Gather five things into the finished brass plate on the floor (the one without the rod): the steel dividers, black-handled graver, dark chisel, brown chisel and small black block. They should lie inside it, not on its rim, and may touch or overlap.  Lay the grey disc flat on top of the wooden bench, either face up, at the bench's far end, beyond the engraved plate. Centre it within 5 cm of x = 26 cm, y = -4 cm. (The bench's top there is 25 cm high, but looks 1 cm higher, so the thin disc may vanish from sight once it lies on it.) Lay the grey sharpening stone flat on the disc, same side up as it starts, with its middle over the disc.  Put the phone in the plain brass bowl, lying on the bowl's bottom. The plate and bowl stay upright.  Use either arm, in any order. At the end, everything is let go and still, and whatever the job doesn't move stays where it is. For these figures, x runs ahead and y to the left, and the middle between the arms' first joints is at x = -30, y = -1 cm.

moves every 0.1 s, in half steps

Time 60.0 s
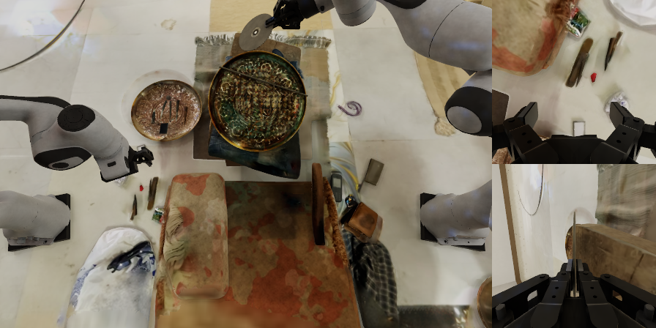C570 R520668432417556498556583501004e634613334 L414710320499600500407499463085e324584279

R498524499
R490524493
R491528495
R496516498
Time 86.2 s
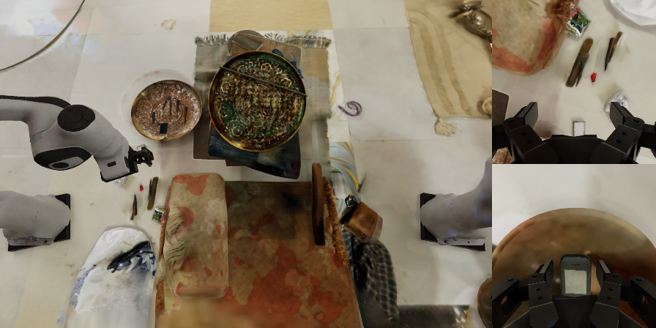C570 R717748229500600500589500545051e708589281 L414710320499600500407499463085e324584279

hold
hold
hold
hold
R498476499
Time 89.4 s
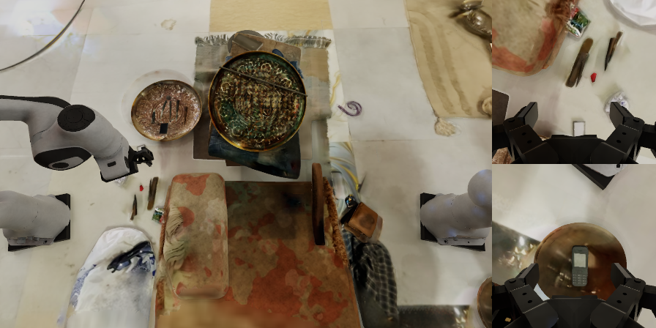C570 R712713233500600500589500545085e708608345 L414710320499600500407499463085e324584279

done
